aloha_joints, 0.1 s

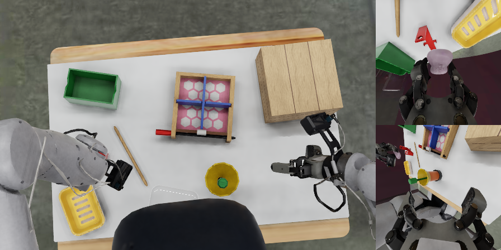R joints -120 -32 105 -119 -1 -4 56, 279 -254 190, 26 63 -73, 22 -77 -60, 120. L joints -26 -85 77 -108 33 -7 -25, 328 257 111, 14 23 -96, -85 53 1, 46. Camera 186 -9 1345, 17 -1 -99, -8 -100 0
[-0.461, -1.485, 1.352, -1.881, 0.576, -0.118, -0.444, 0.38, -2.089, -0.566, 1.831, -2.069, -0.010, -0.075, 0.977, 0.99]

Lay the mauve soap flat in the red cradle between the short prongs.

[-0.432, -1.480, 1.327, -1.802, 0.496, -0.153, -0.453, 0.26, -2.089, -0.566, 1.831, -2.069, -0.010, -0.075, 0.977, 1.00]
